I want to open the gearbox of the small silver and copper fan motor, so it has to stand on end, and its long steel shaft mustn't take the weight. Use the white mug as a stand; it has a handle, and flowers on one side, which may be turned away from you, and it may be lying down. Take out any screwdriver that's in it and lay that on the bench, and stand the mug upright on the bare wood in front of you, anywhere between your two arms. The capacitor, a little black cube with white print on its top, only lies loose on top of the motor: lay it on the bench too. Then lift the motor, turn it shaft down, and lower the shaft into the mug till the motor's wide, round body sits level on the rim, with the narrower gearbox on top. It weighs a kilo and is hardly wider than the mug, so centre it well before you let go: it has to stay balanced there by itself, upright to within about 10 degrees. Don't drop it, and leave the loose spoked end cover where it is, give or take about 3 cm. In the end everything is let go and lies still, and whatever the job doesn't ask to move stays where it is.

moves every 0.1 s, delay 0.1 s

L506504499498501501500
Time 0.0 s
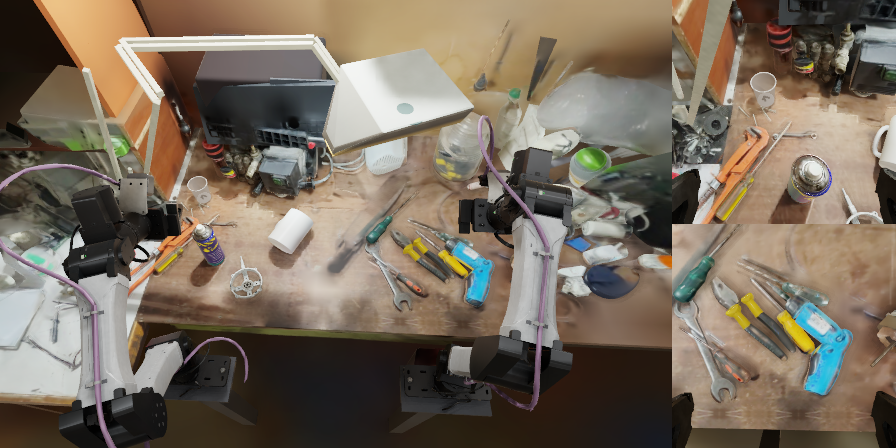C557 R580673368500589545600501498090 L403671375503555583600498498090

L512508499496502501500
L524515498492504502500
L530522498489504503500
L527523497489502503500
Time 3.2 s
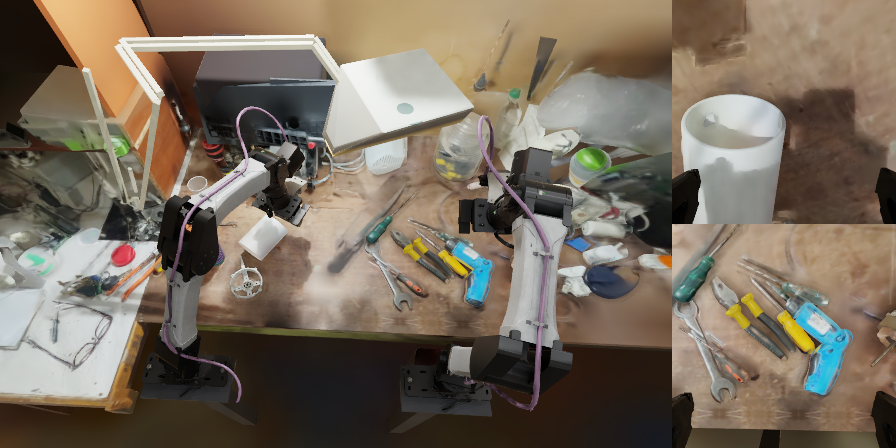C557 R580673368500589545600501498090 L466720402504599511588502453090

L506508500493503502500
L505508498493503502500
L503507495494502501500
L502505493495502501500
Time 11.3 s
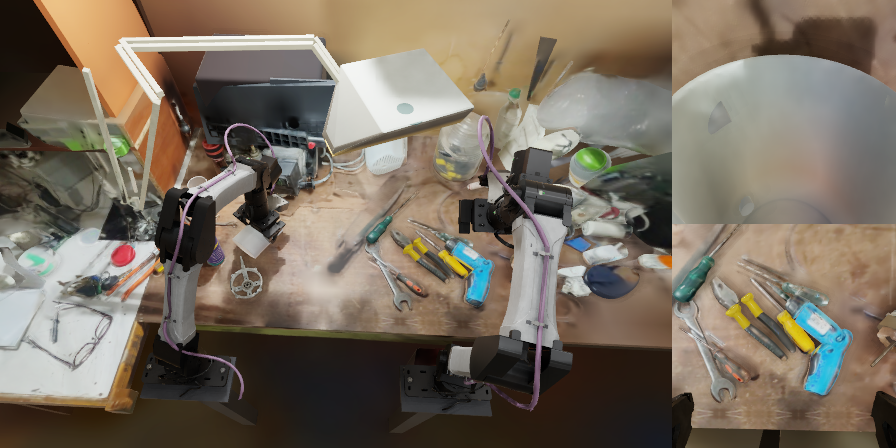C557 R580673368500589545600501497090 L447735398494599491580499440085

L501487501
L501490501
L501493502
L501498502
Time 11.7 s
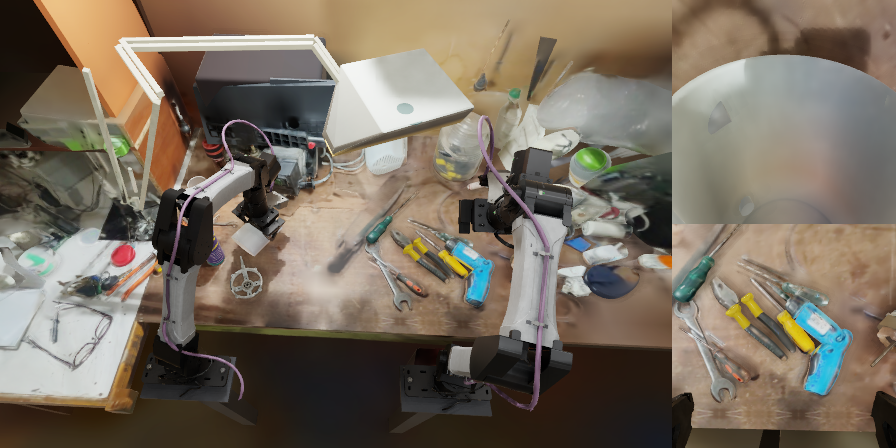C557 R580673368500589545600501497090 L447731398495600493580500440085

L501502501
L500503500
L500503500
L500503500
L500503500
L500503500
L500503500
L500503500
L500503500
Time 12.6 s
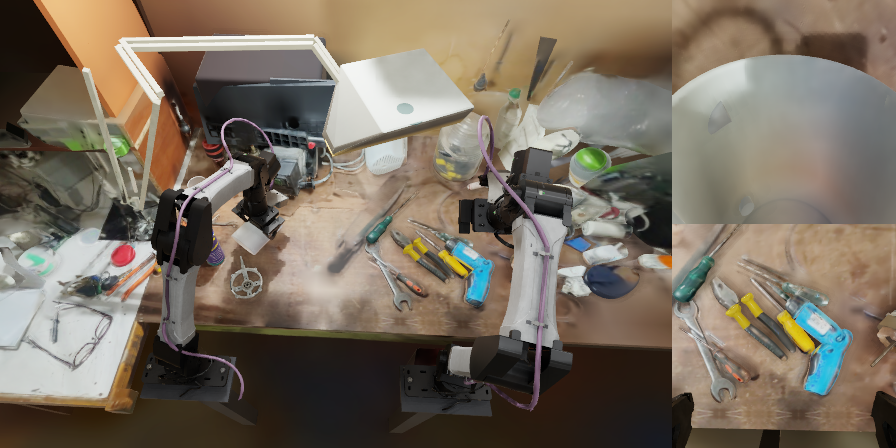C557 R580673368500589545600501497090 L447731399495600494580500440085

L500502499
L500502499
L500502499
L501500498501500499490
L503499498503500498490
L509494498508500494490
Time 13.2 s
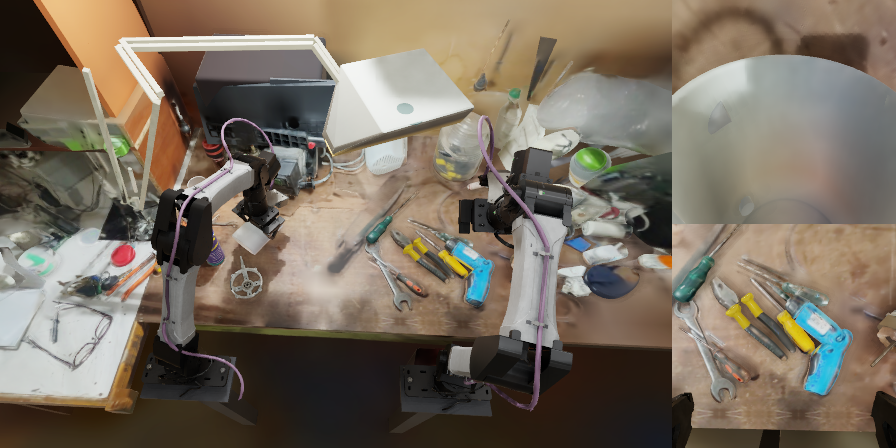C557 R580673368500589545600501497090 L447732399495600494580500440085

L515485499513499491490
L522477503518499487490
L529474506522499485490
L536478507522499484490
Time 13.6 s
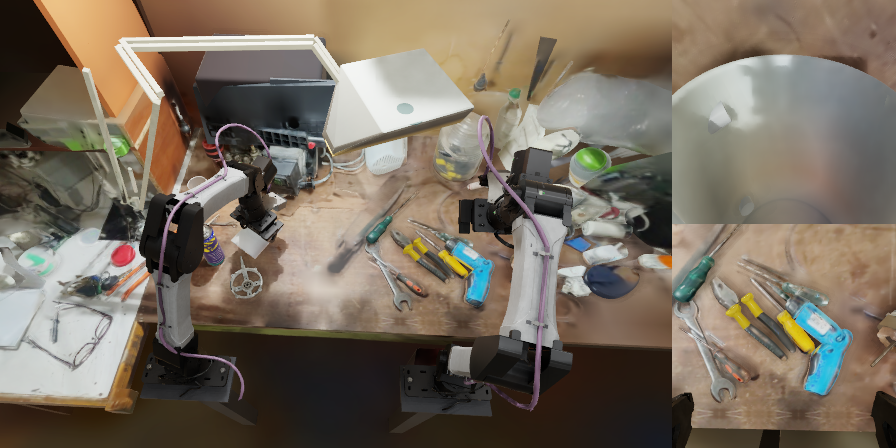C557 R580673368500589545600501497090 L448730396501600503581501441085

L539481507522499483490
L542483509522499483490
L543483511524498482490
L545481512525498481490
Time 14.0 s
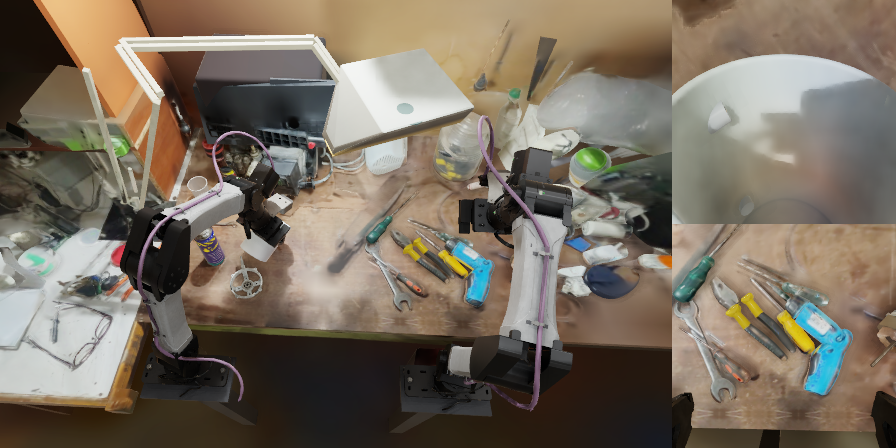C557 R580673368500589545600501497090 L456727392512598518580501441085

L547479513526498480490
L549478516526498480490
L550476518527498479490
L550476519528497479490
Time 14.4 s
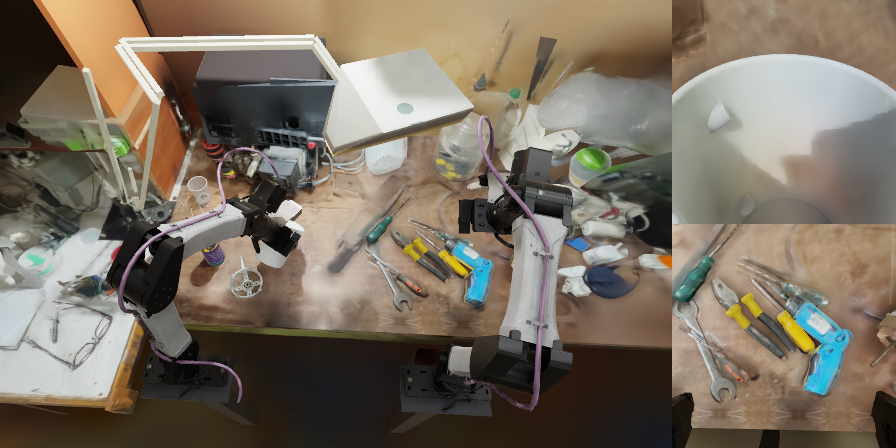C557 R580673368500589545600501497090 L464727389522592531581501441085

L549474519529497479490
L548473520530496478490
L548470521531496477490
L547468522532496476490
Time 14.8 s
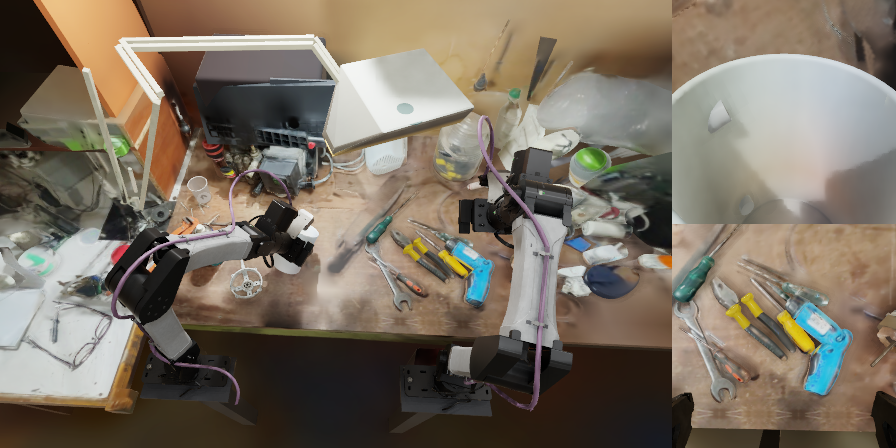C557 R580673368500589545600501497090 L476729386534582546580500440085

L547466522532496475490
L545468522532496475490
L543473521531496475490
L538477519530496476490
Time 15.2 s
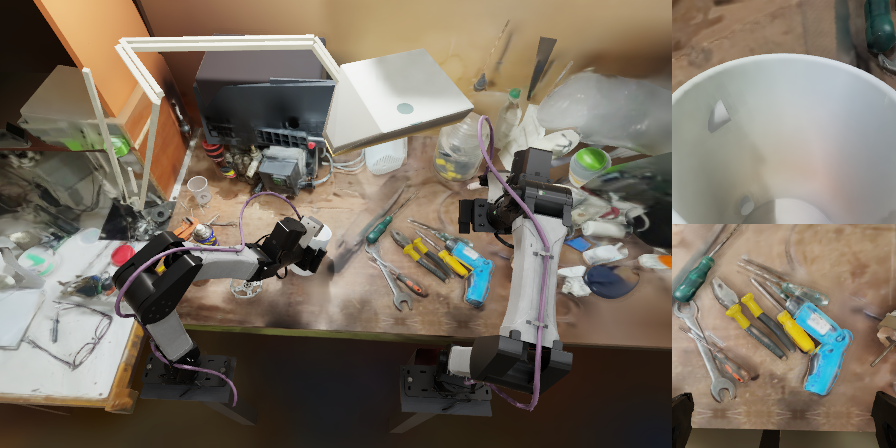C557 R580673368500589545600501497090 L486729386544566561581501441085

L535477518531496475490
L528481515526497477490
L520485511521497481490
L513488507516498485490
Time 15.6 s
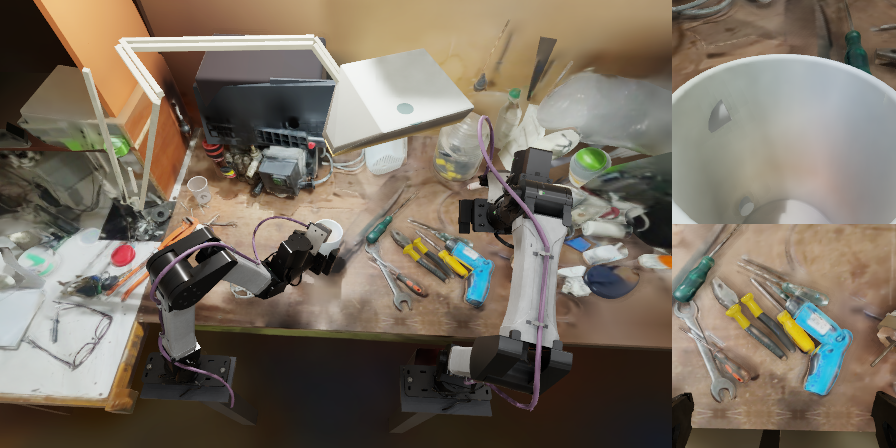C557 R580673368500589545600501497090 L494730388551546573582501442085

L509490505513498488490
L508492503510499490490
L506495502508499492490
L505498501506500494490
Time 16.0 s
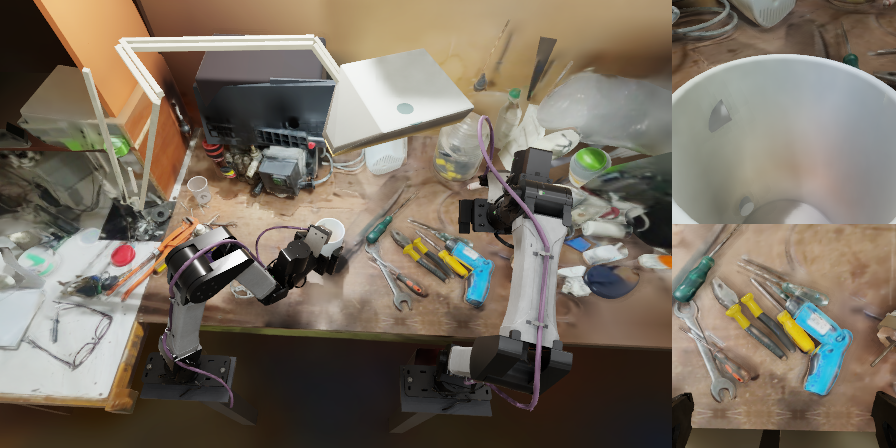C557 R580673368500589545600501497090 L496731389553535577583499444085

L505501500505500495490
L504502500505500495490
L504503499504500496490
L503502499503500496490
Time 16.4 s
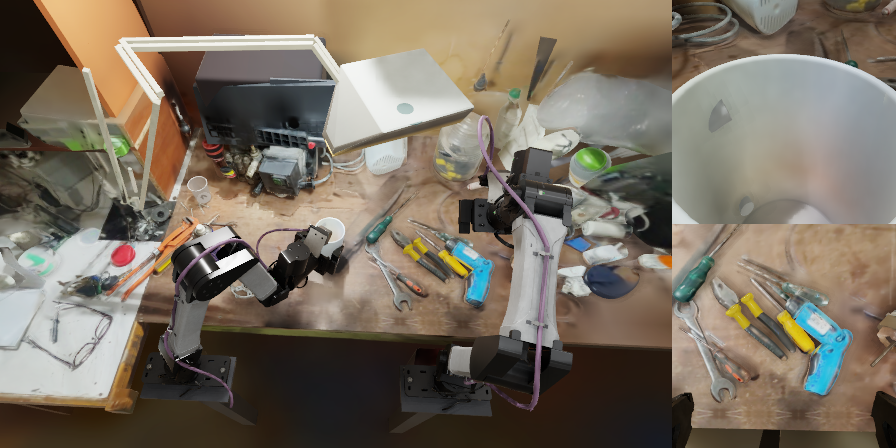C557 R580673368500589545600501497090 L496731390554531578583498444085

L503502498503501497490
L503502498502501498490
L503503498502501498490
L503502498502501498514
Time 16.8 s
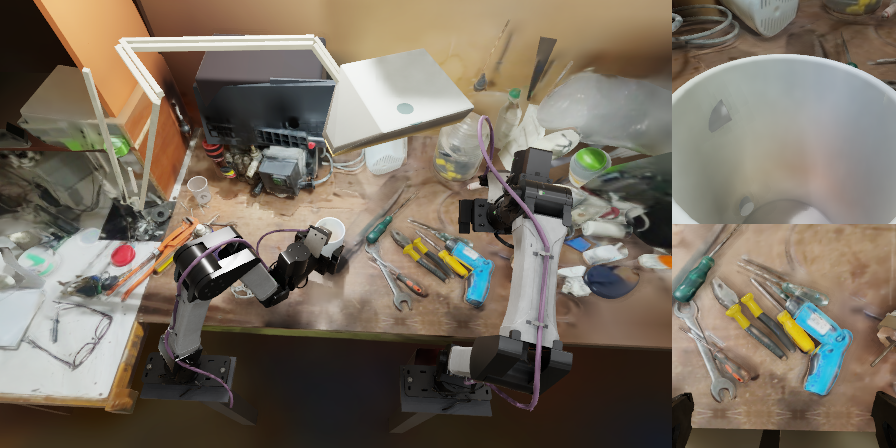C557 R580673368500589545600501498090 L497731390554531579583498444085

L503502498502501498506
L502502498501501498505
hold
hold
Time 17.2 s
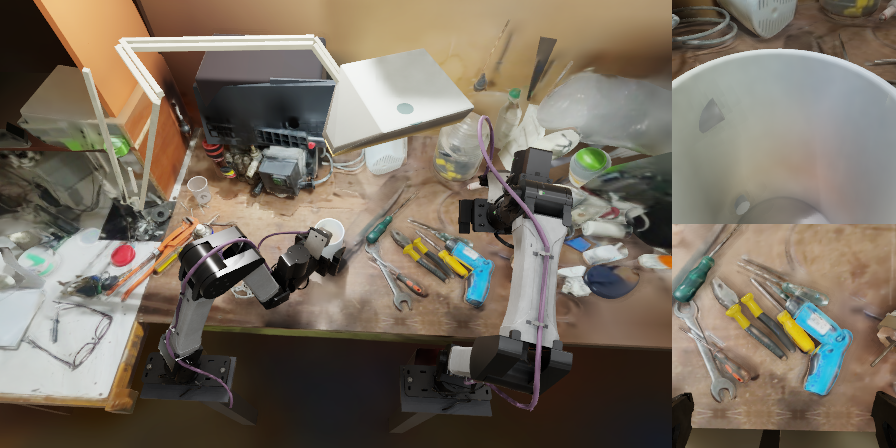C557 R580673368500589545600501498090 L497732390554529579583498444089

hold
hold
hold
hold
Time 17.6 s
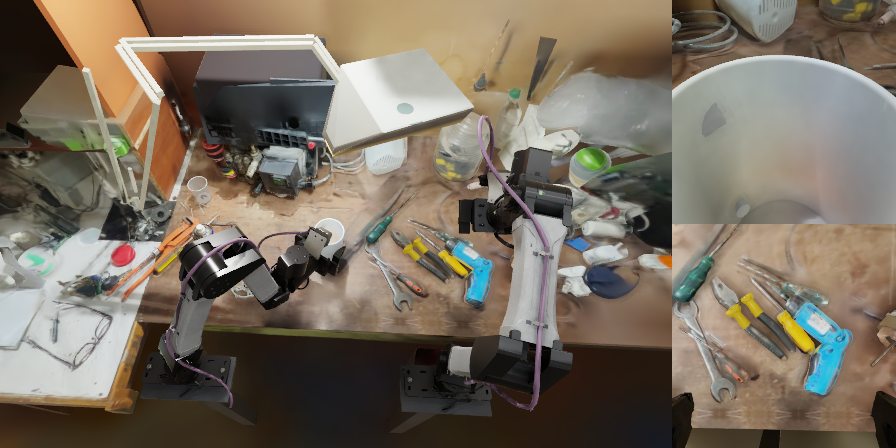C557 R580673368500589545600501498090 L497731390555527579583497444089

hold
R505503502499502500475 L496500495
R510506504499504500475 L493498490
R522513508498509501486 L487493480
R533519512497513501500 L484484473
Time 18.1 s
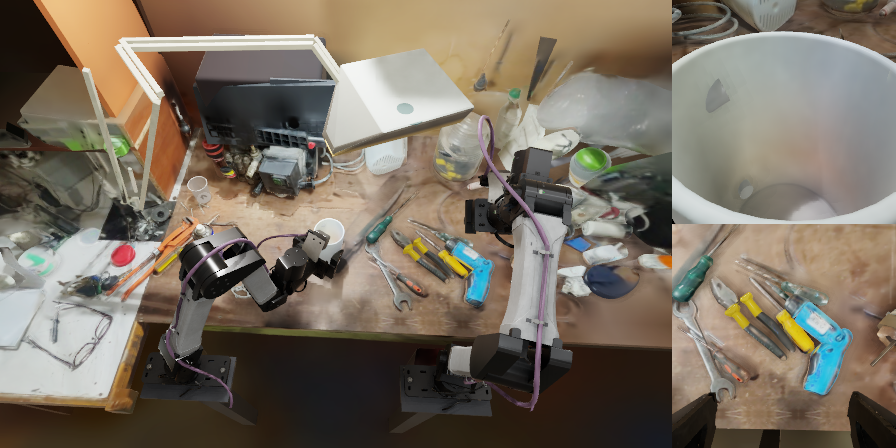C557 R581674368501590544600501496065 L495734387554531578582498443089

R528516511498512501500 L489476480503499497500
R529516513499512501500 L488469483505498495500
R531515513499513501500 L485469484504497495500
R531513512499513501500 L482474483503497496500
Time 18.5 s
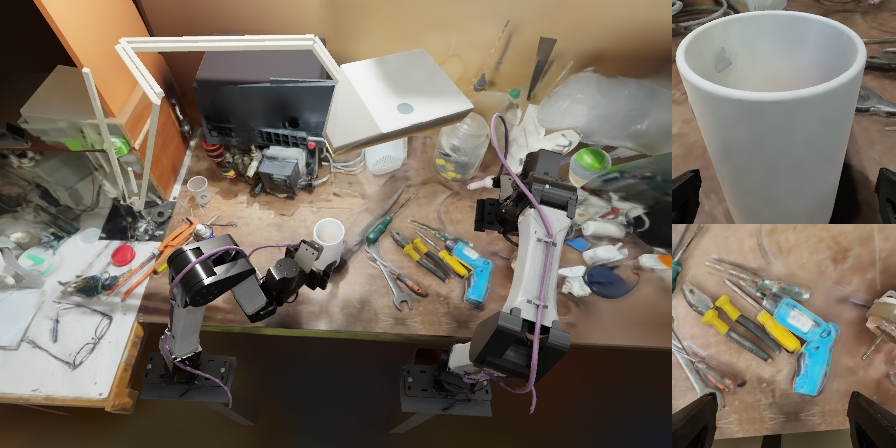C557 R590680371504592540599502484065 L490732379555532577581499442089

R533517514498514501500 L479469489502496497500
R535518514498515501500 L474466494501495498500
R532514512499514500500 L474470496500495499500
R533514512499514500500 L470473499499494501500
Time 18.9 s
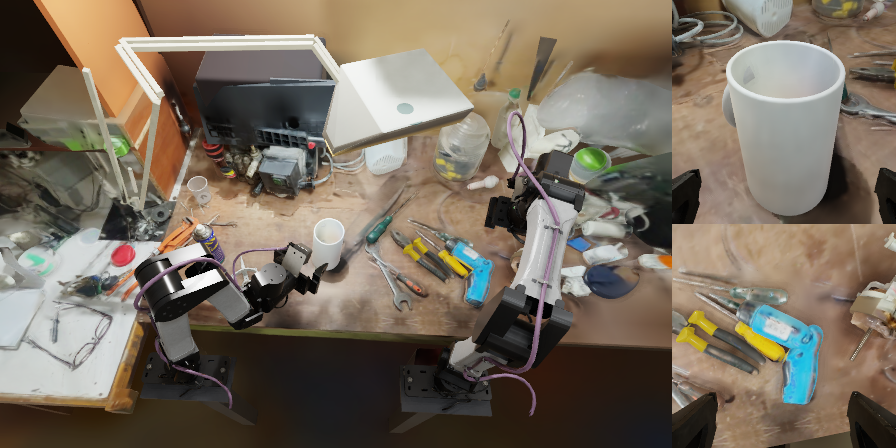C557 R600686374507593536596504471065 L484722373556528578582498442089

R533512513500514500500 L464481502497493504500
R534512513499514500500 L460486502495493505500
R536512515499515499500 L459485501495495505500
R537510515500515499500 L459489499494496506500
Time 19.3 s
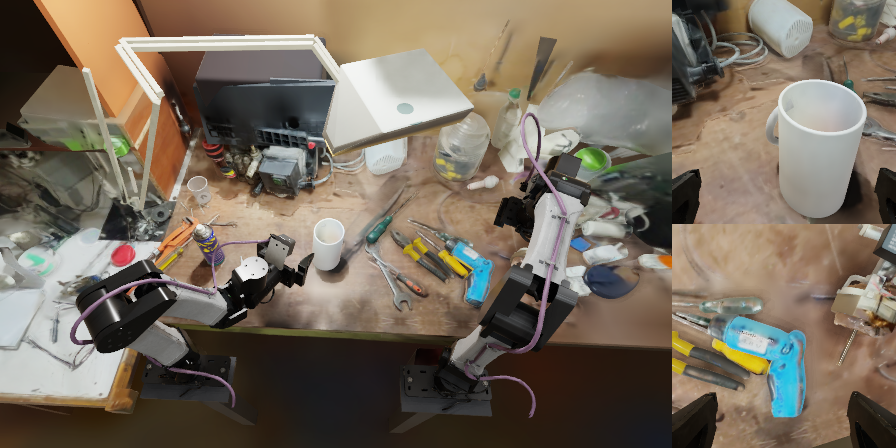C557 R609693377509595531591505459065 L474712374551525582585497448089

R536509514500515499500 L461494497494497507500
R537510513500516499500 L460496495493498508500
R538511514499516499500 L460498495493499508500
R535511513499515499500 L461499494493499508500
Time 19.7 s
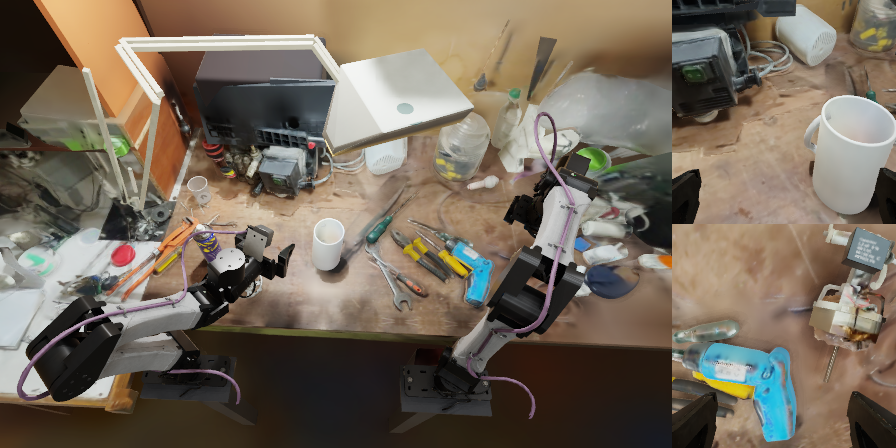C557 R619699380512596526584504446065 L462704375546526585588497453089

R536511513499515499500 L463498494493500507500
R536512511498515499500 L463497493492501507500
R536511511498515499500 L464493494493501505500
R536512510498515499500 L465485494495502504500
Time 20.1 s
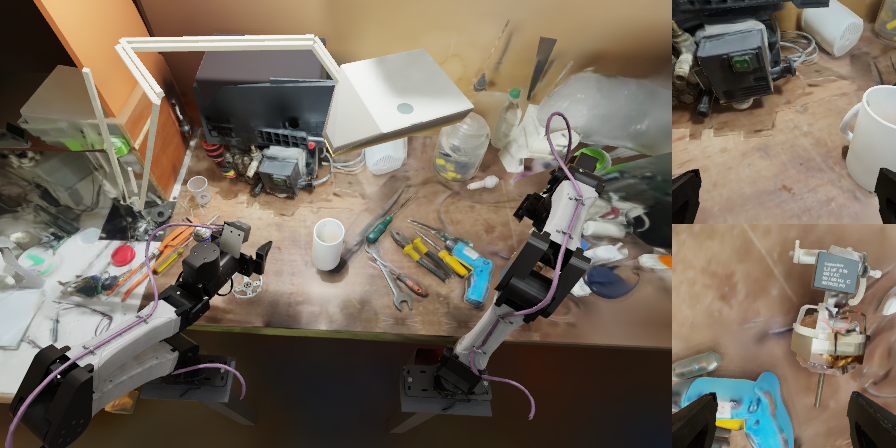C557 R629704384514596522576503435065 L448702376541531586591499458089

R534513508497515500500 L467481494496503503500
R532512507497515500500 L468480494496503503500
R525510503497512500500 L468479493496503503500
R518508499496510500500 L469479492497504503500
